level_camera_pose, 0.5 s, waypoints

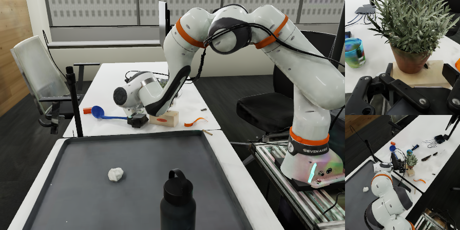R -73 488 1250, 36 41 83, 92 0 -40, 88. Camera 593, 0 40 92, 100 0 0
R482622562536541583592500460088

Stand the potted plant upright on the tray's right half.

R484628572536541584592500461088
